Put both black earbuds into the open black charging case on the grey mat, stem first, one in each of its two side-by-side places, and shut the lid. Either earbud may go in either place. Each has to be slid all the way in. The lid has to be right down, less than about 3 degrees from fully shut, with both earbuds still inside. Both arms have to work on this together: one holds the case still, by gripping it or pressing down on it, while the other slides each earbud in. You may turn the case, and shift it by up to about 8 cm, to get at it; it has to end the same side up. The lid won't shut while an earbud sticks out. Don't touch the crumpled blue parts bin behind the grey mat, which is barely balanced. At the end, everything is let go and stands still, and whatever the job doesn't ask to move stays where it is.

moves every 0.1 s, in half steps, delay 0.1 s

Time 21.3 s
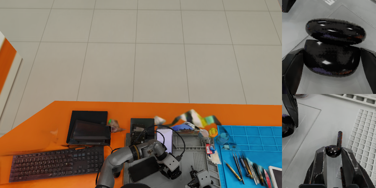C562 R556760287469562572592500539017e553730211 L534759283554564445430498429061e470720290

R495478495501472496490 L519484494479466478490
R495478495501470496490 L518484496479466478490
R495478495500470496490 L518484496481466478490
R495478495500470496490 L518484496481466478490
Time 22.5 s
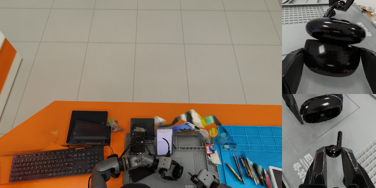C562 R553754280442571540560504580017e566720217 L539756284591531472475489404061e455733284

R496478499504470498490e524462517 L504492498
R498482502504480498490e522460511 L504492498
R494484501504480500490 L504492498
R492484503504480501490 L502492498
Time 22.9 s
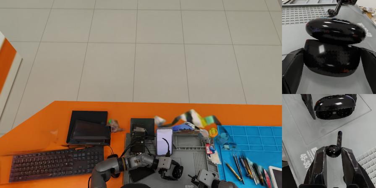C562 R553752278439574529548505588017e569715219 L539756284591531473475489404061e455734284

R494484503504482500490 L502494498
R493488505504486500490e512470513
R491490507506486499490e512466513
R489490507506486501490
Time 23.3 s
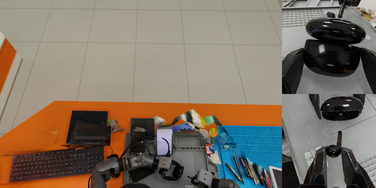C562 R552751277437575521539507592017e571712221 L540755284591530473475488404061e455734284

R489488511508492503490
R491490511506494501490
R492492513506496501490e505482509
R490494513506496501490e505480509
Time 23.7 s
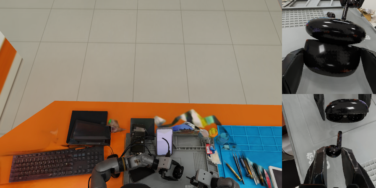C562 R551751276436575518535507593017e572709222 L540755284592530473475488404061e455734284

R490494513508496501490
R490492515508498501490
R490492513508498501490
R488492514506498501490
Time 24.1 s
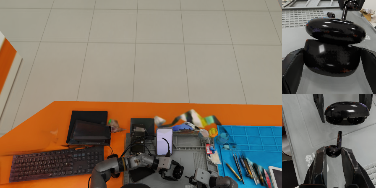C562 R550752277437575518534507594017e573707223 L540755284592530473475488404061e455734284

R488494514506498501490
R489494511506496501490
R491492511508496501490e503490508
R496490513508498501490e503490506
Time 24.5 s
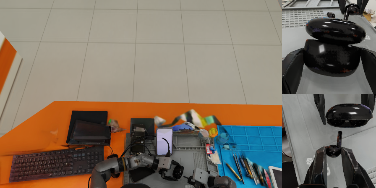C562 R548752277437576517534508594017e573706224 L540755284592530473475488404061e455734284

R496490513508498503490
R496490515508498503490
R498490512508498501490
R499492508506500501490
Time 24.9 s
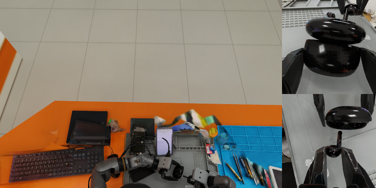C562 R548752278436575517533507594017e573705224 L540755284592530473475488404061e455734284

R501494506
R499496504
hold
hold
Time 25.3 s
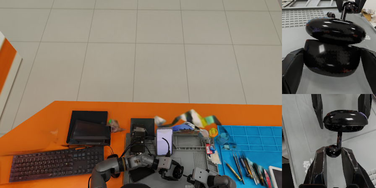C562 R548751278436574519533505594017e573705225 L540755284592530473475488404061e455734284

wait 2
R492506503
R487510506
R482516504
R486512502
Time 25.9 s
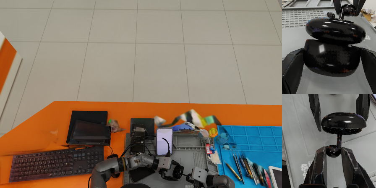C562 R546752279436574520534504594017e573706225 L540755284592530473475488404061e455734284

R488512501
R488510503
R486510504500500498490
R488510503
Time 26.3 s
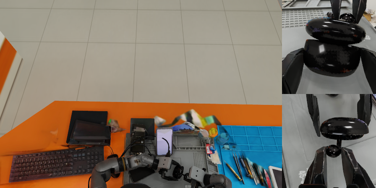C562 R544753280435574520534504594017e574706226 L540755284592530473475488404061e455734284

R488510501
R494508501
R494508501
R494506501
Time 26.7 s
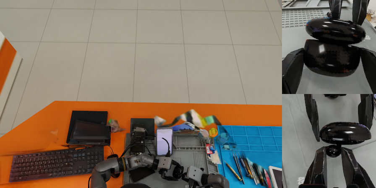C562 R542754281435573521535504594017e574706226 L540755284592530473475488404061e455734284

R492508501
R492506501
R492506501
R492506501
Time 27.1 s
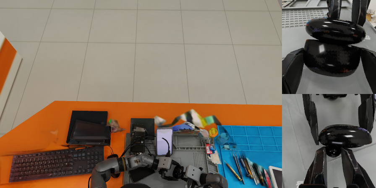C562 R541755282436574521535504594017e574707227 L540755284592530473475488404061e455734284

R492506501
R492506501
R492506501
R492506503
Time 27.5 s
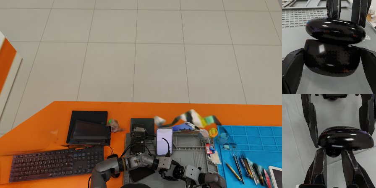C562 R540756282436574521535504594017e574707228 L540755284592530473475488404061e455734284

R492506503
R492506501
R492504501
R494502499
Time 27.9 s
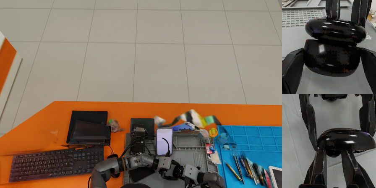C562 R539756283436574521535505593017e574707229 L540755284592530473476489404061e455734284

R496502499
R496500499
R496500499
hold
hold
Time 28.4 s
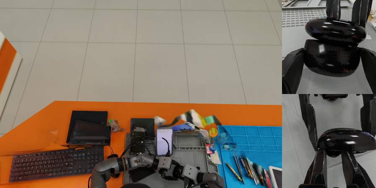C562 R539757283436574520535505593017e574707229 L540755284592530473476489404061e455734284

hold
hold
R498498500502498500514
R498498500502498500507
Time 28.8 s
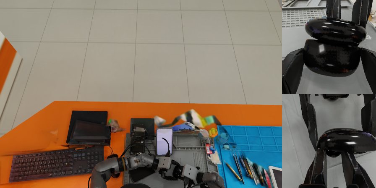C562 R539757282437575520535505594018e574707229 L540755284592530473476489404061e455734284

hold
hold
hold
hold
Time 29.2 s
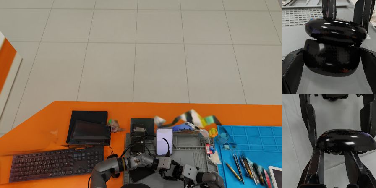C562 R539757283437575520534504594023e574707229 L539755284591530473475488404061e455734284

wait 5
R519488492
R538474483500502502500
R546474484502508502500 L498504502
R548484494504518501500 L495506505
R542490497504518501500 L497506504
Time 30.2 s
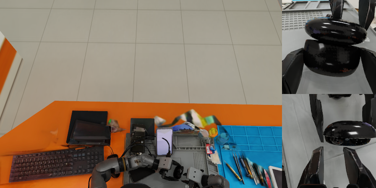C562 R543753280435573521534503594023e573706225 L540755284592529473475489404061e455734284

R536494496502516500500 L496504502
R536502496502522502500 L498504502
R537508493505530505500 L498502500
R537510493505530505500 L500500498
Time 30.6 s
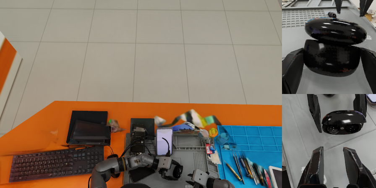C562 R547752279435571529542501591023e571707220 L540755284592530473476489404061e455734284

R537512493504530503500
R539514493504532503500
R537514493504530503500
R537514491504530503500
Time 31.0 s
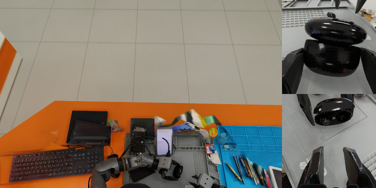C562 R551752278437566541554499584023e568709215 L540755284592529473475488404061e455734284

R539516491502532504500
R537516489502530504500
R535514490502528504500
R533514488500528504500
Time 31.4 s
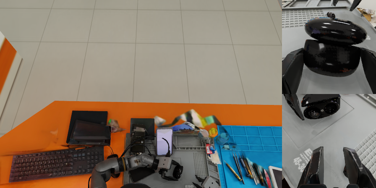C562 R556754277443561554567497574023e565712211 L540755284592530473475488404061e455734284

R533514488500528504500
R529514490500524504500
R527512491500522504500
R525512489499522506500
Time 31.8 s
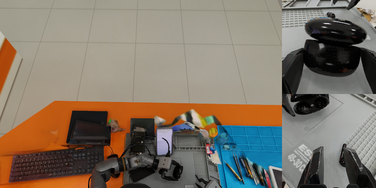C562 R560755276448558563575496566023e562714208 L540755284592530473475488404061e455734284

R523512489499522506500
R523512489499520504500
R521512489499518504500
R521514487497516504500e485512492
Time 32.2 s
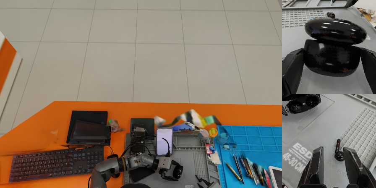C562 R562755276452555568580496560023e560715207 L540755284592530473475488404061e455734284

R517512488497516504500
R517512488496514502500
R517512490496512502500
R517512490496512502500
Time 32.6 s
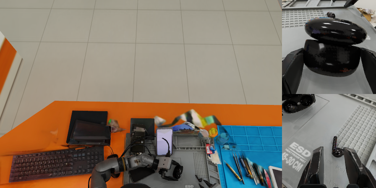C562 R564756276455553572584497554023e558717206 L540755284592530473475488404061e455734284

R519512490496514502500
R517512490496514502500
R517512490499516504500
R517510490499516504500
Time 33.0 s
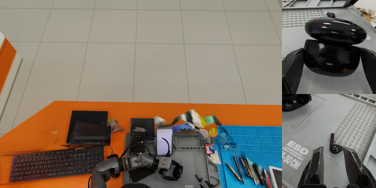C562 R565756275458552574586497551023e557718206 L540755284592530473475488404061e455734284

R517510490499514504500
R517510490497514504500
R517510490497514504500
R513508490496510502500
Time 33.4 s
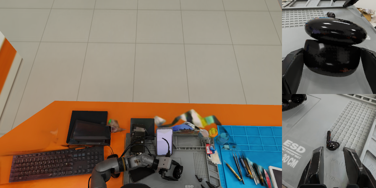C562 R567757275461550577588497547023e556719205 L540755284592530473475488404061e455734284

R511510491496508502500
R509508493496508502500
R509508491496508502500
R509508491494506503500
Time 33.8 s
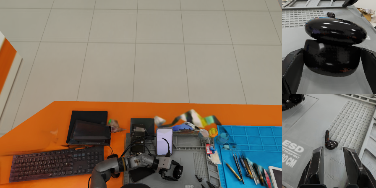C562 R567757275462550578589497546023e556719205 L540755284592530473475488404061e455734284

R507508493496506502500
R505506495
R502502498
hold
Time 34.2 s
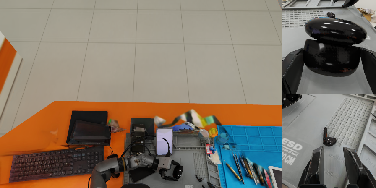C562 R568758274463551578590499543023e555719205 L540755284592530473475488404061e455734284

hold
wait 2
R496504502500500500508
R493508507500500500508
R489510509498498500505
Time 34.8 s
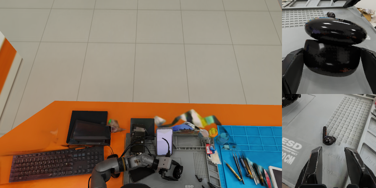C562 R568758274464551578591499542028e555719205 L540755284592530473475488404061e455734284

R487510512
R487510512
R491506509
R493506509
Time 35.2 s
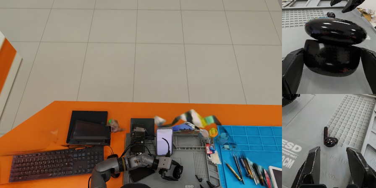C562 R567759275464551578591500542031e555720205 L540755284592530473475488404061e455734284

R493506509
R491508509
R491508509
R491506509
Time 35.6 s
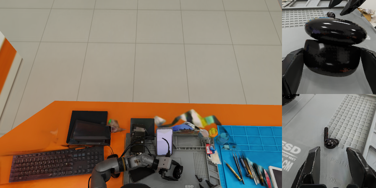C562 R567761276464551578591500542031e556721206 L540755284592530473475488404061e455734284

R491506509
R493506507
R493506509
R493506509
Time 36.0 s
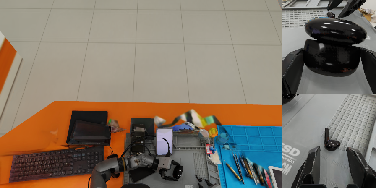C562 R566761277464551578591500542031e556721206 L540755284592530473475488404061e455734284

R493508509
R493506507
R493508507
R495506507
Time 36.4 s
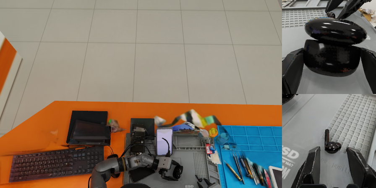C562 R565762278464551578591500542031e556722207 L540755284592530473475488404061e455734284

R495504507
R496504502
R496502502
R496502502
R498502502
hold
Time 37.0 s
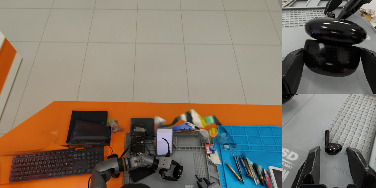C562 R565763279464551578591500542031e556722207 L540755284592530473475488404061e455734284

hold
hold
hold
R500502500500500500492
R500502500500500500492
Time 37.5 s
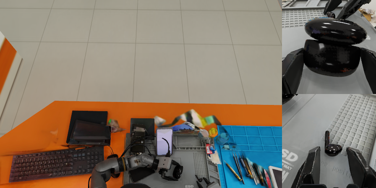C562 R565763279464551578590499543030e556723207 L540755284592530473475488404061e455734284

R498500500500500500484
R498500498500500500485
R498500498500500500488
R500500498500500500490
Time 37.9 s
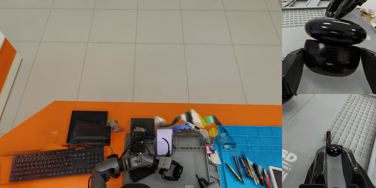C562 R565763279464551578590499543016e556723208 L540755284592530473475488404061e455734284

R500500498500500500494
R500500498500500500494
R500500500500500500494
hold
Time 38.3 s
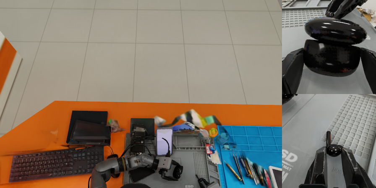C562 R565763279464551578590499543016e556723207 L540755284592530473475488404061e455734284

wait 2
R498486498498494498490
R496472499496490497490
R492466503493480495490
R490462513497474492490
R488468514495468491490
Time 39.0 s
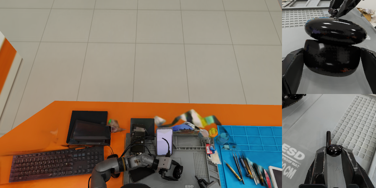C562 R563760278458556572586499550016e558719208 L540755284592530473475488404061e455734284

R486470514493464491490
R486472514493464491490
R484472516493464491490
R484474516495464491490
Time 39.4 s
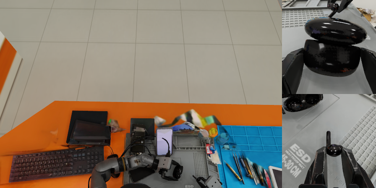C562 R560757279447563557573499569016e565715212 L540755284592530473475488404061e455734284

R484474518495464493490
R486474516493464493490
R488476514491464491490
R487480512493472493490
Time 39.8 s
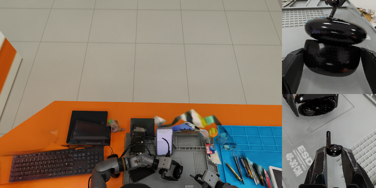C562 R557753280440570539554500584016e570711219 L540755284592530473475488404061e455734284

R490484513498480496490
R490488513500486498490
R490488513500488498490
R494490513500492498490
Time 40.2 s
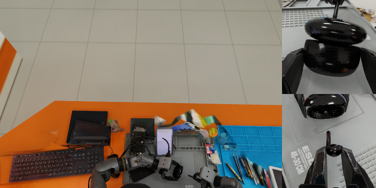C562 R555752281438574528543502590016e573709224 L540755284592530473475488404061e455734284

R492490513502494500490
R492492513
R490492513e505484511
R492492515504496501490e506482513
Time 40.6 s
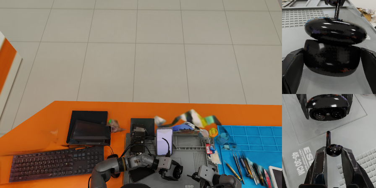C562 R554752281438574524540504592016e573708225 L540755284592530473475488404061e455734284

R490490515506496501490
R492492515
R494492517506500499490
R492492515
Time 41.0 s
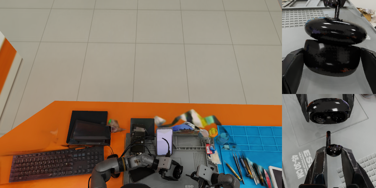C562 R552752282437574523538504592016e574706226 L540755284592530473475488404061e455734284

R492492515504498500490
R490492515
R490492515504496500490
R492492515
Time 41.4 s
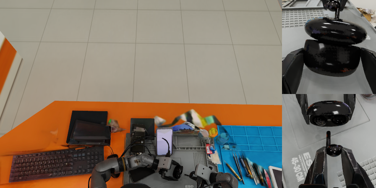C562 R551752282438575522537504593016e574706227 L540755284592530473475488404061e455734284

R496492515
R498492514
R500490514
R500490514506500501490
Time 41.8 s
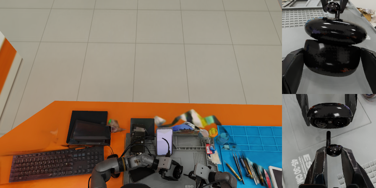C562 R550752283437575521536505593016e574705228 L540755284592530473475488404061e455734284

R499490512506500501490
R501492510
R501494506
R501496506
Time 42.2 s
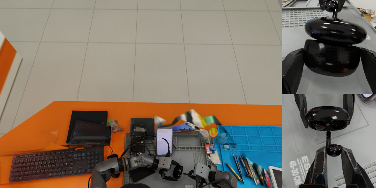C562 R550752284437575522536503593016e574705228 L540755284592530473475488404061e455734284

R500498504
hold
hold
hold
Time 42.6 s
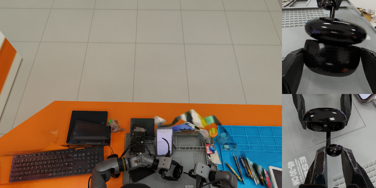C562 R550751284437574523536502593016e574705229 L540755284592530473475488404061e455734284

R494504503
R487508506498498498490
R483512506498496496490
R484510502
R486510502
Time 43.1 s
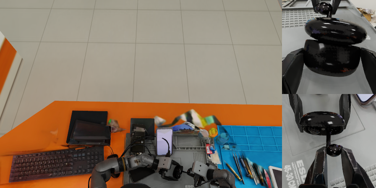C562 R548752286438575522535502594016e575705230 L540755284592530473475488404061e455734284

R486510502
R484510502498498498490
R486510500
R488510501
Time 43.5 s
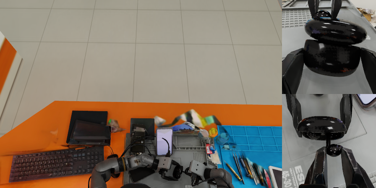C562 R546753287438576521535502594016e575705231 L540755284592530473475488404061e455734284

R492508499
R492506499
R492506499
R490506501
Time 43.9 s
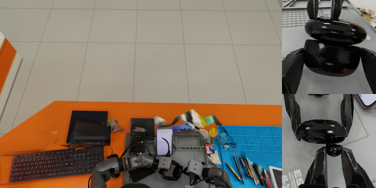C562 R545754287438576521535502594016e575706232 L540755284592530473475488404061e455734284

R490506499
R490508499
R492506499
R492506499
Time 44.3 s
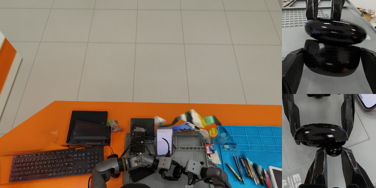C562 R544755288438576521535502594016e575706233 L540755284592530473475488404061e455734284

R492506499
R492506501
R492506499
R492508499
